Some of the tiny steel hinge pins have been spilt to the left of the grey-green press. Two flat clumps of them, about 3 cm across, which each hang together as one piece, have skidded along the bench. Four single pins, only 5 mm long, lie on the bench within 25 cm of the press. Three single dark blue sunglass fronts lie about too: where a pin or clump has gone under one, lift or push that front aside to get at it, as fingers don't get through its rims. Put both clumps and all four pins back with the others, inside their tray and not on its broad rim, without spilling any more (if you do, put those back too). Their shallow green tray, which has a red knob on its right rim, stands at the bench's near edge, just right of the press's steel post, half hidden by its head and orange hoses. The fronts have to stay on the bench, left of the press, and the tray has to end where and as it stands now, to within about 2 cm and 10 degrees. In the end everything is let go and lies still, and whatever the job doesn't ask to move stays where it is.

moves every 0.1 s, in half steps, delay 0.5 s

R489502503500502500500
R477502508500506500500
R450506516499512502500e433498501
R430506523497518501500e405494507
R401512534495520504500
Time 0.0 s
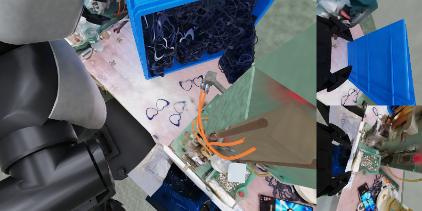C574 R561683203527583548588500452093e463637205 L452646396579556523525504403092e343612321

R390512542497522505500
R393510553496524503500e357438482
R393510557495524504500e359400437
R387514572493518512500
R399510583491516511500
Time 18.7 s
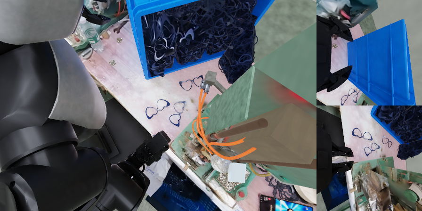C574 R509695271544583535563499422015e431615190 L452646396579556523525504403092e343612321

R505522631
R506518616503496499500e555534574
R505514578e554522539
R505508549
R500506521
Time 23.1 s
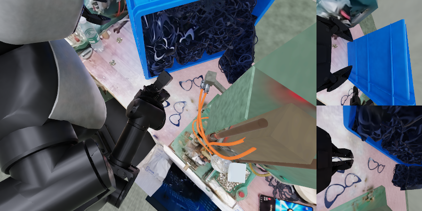C574 R513706326542582539567501426004e459642222 L452646396579556523525504403092e343612321

R481476370
R481476373
R478478371500504500497
R486480369e464370404
R490480366e464360421
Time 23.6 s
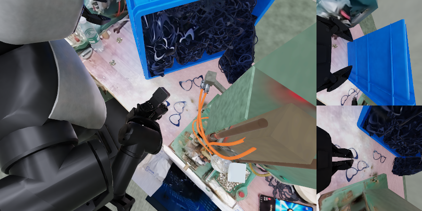C574 R509699300543582538566500425004e455631199 L452646396579556523525504403092e343612321

R511480364
R527482366
R548482369
R559484370497500496497
R573480378498500495497
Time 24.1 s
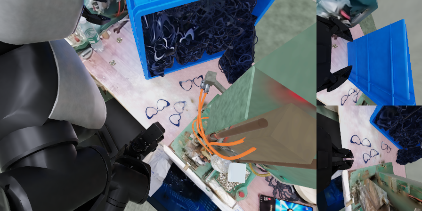C574 R505694267543581539564502424004e449604174 L452646396579556523525504403092e343612321

R576482380498498495497e477462501
R595480399499494493497e495492502
R610482410500494491497
R626480435503490490497
R629482448505488491497
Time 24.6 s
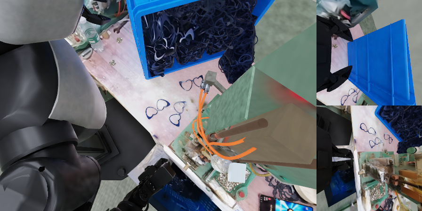C574 R515690236542582540566502425004e446579165 L452646396579556523525504403092e343612321

R637480468506486490497
R636486477506486490497e581546502
R632488514509484489497e589550508
R627490543509484489497
R610494570509484491497
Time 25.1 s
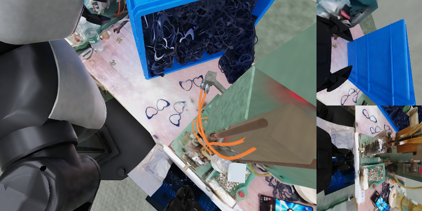C574 R540687216541579545572502431004e453579164 L452646396579556523525504403092e343612321

R599498578509486491497
R573510566506490494497
R554518551505494496497e558530528
R539528540e537538528
R534532542
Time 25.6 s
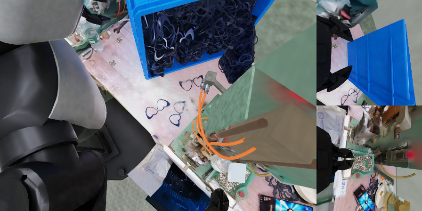C574 R570686220539574555581501442004e475588166 L452646396579556523525504403092e343612321

R526526535
R521518528
R514508517
R508498511
R505494507
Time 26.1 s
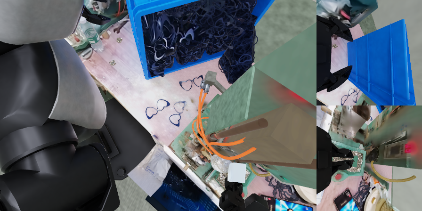C574 R582693231537572559584501446004e491594172 L452646396579556523525504403092e343612321

R502496508
R502496508
R502496505
R503498504
R501498503
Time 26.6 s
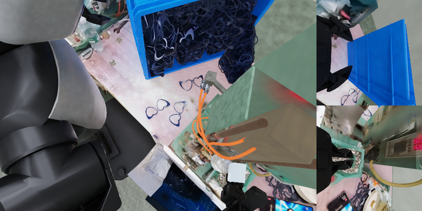C574 R585696234538571559584501446004e493598175 L452646396579556523525504403092e343612321

hold
hold
hold
hold
R502500501500500500514
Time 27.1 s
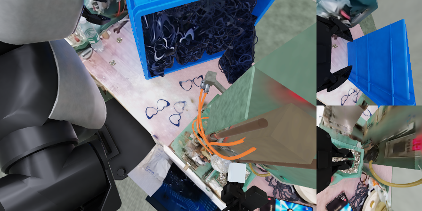C574 R585696235538571560584501446004e493599175 L452646396579556523525504403092e343612321

R500500500500498500513
R500500500500500500510
hold
hold
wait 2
R494490494
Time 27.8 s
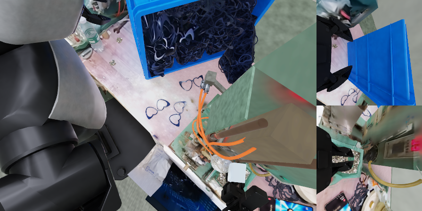C574 R585695235538570560584500446015e493599175 L452646396579556523525504403092e343612321

R489478487
R475460468
R458448452497502501500
R431466432494506503500
R412482419491512504500
R396496419491516509500
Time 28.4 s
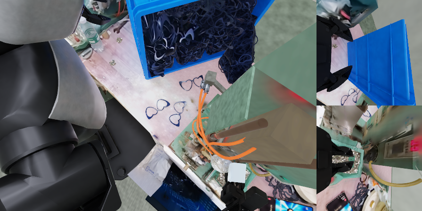C574 R584694234538570560584501446016e490596173 L452646396579556523525504403092e343612321

R394494432492516507500e377484482
R386498466493516505500e378484494
R380500497493518505500
R379502529495514504500
R379506540497514505500
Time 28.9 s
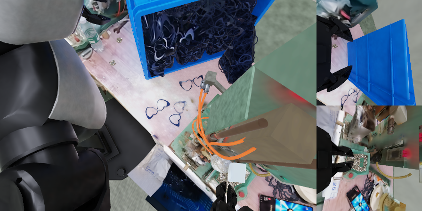C574 R567686218540574554580501440016e473586166 L452646396579556523525504403092e343612321

R378512558497510505506
R382512572497504505506e424494522
R398512589501496503519e444508519
R418510603504492500517
R428512613505486498529
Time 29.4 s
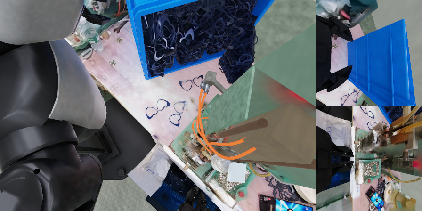C574 R537686217544579543569500428016e448581165 L452646396579556523525504403092e343612321

R431514615505482498522
R437514618505480498531
R441514618505480498522e513558510
R467518621505478498525e527586517
R495524623505480498516
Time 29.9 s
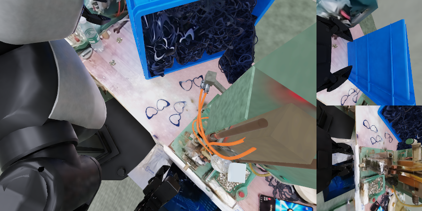C574 R514690239543579544572499431039e437583168 L452646396579556523525504403092e343612321

R542528613504480497511
R572534602501480498505
R585528586502482497500
R575524574501484498500
R553520545498490499500e546550541
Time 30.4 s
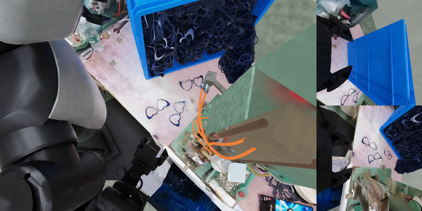C574 R502695268534578553583501445078e445598172 L452646396579556523525504403092e343612321

R535510531501494498500e523532529
R513506514
R504502505
hold
hold
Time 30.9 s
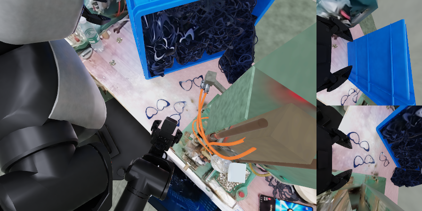C574 R518703287526578557591500458083e462619181 L452646396579556523525504403092e343612321

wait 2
R503510506
R507516513
R511526525
R515532531
R513532530
R512530527
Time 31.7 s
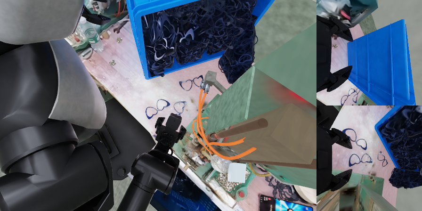C574 R520704289526578557591500459083e465623185 L452646396579556523525504403092e343612321

R506524517
R502518508
R501510503500500500471
R500504500500500500471
R501502498500500500477
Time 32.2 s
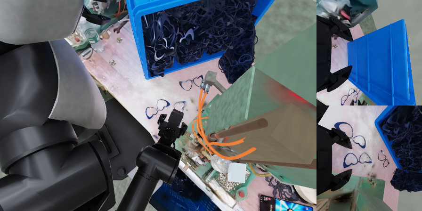C574 R523712295526578557591500459083e467628190 L452646396579556523525504403092e343612321

R501500498500500500490
R501500498500500500491
R500500500500500500491
hold
hold
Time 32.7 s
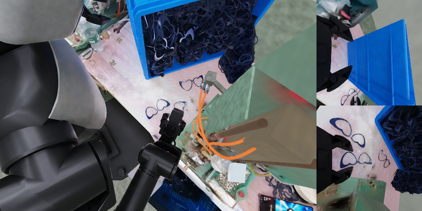C574 R524714297526577558591501459063e468629192 L452646396579556523525504403092e343612321

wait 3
R499490497
R498478495
R496456491
R494438485500504500490
R488450480501516498490
R483470477501526498490
R466494467499536502490
R465500464502544501490
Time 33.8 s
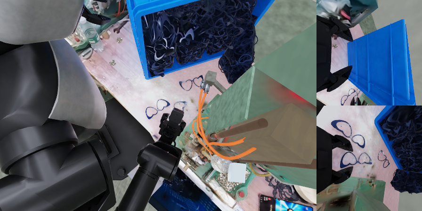C574 R523710295525578557591501459063e465628191 L452646396579556523525504403092e343612321

R463514468501540503490e391494526
R470522472499532502490e415494526
R484534484502518501490
R486550492501508503490
R494544494
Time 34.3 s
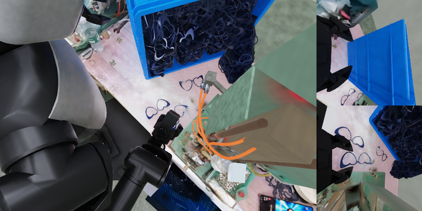C574 R519703288541577549577500436063e452626190 L452646396579556523525504403092e343612321

R496532500
R501516503
R498506503
hold
hold
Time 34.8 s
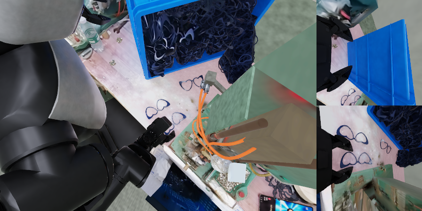C574 R515712284547578542566501425063e439626195 L452646396579556523525504403092e343612321

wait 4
R500500500500500500514
R500500500500500500514
R500500500500500500511
R500500500500500500505
hold
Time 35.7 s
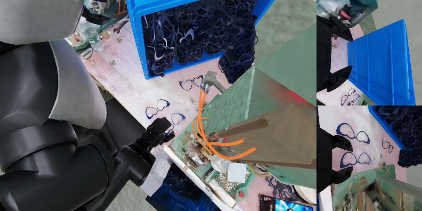C574 R515714284547578542566501425063e439626195 L452646396579556523525504403092e343612321

hold
hold
hold
R498488499
R497476496
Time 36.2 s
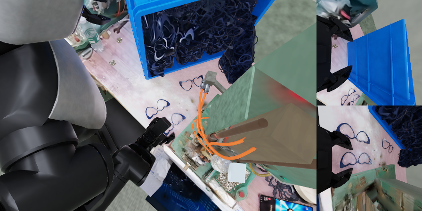C574 R515714284547578542566501425076e438626195 L452646396579556523525504403092e343612321

R496452495
R496436495
R509450521498504499486
R521472541497508501486
R533490580500510504467
R546500603500512504473e546574610
R547504604501512503465e552562609
R542504592499510502476
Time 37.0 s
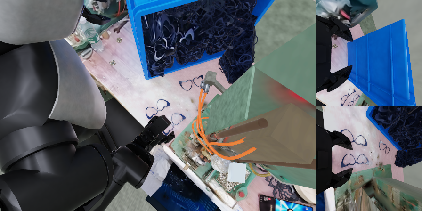C574 R514704285547579540566499424073e438627198 L452646396579556523525504403092e343612321

R527504563498508503480
R518500542499504502489
R508502514498502499494e525506505
R503502504e520502488
R500504496
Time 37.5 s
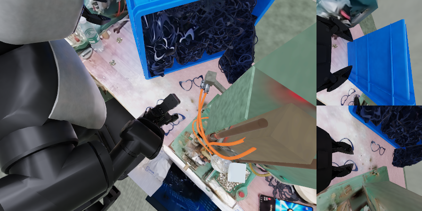C574 R523705306548581534557500418027e445639217 L452646396579556523525504403092e343612321

hold
hold
hold
hold
hold
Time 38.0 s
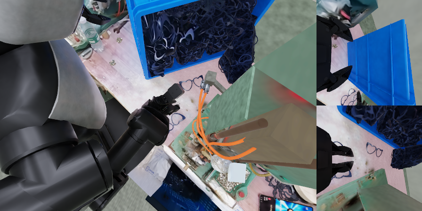C574 R525705312548582532556500417017e450642225 L452646396579556523525504403092e343612321

R505508503
R510516506
R517528510
R524534511e548504492
R518530508e550504484
R513524501
R504518505
R501514503
R500508500500500500484e521498487
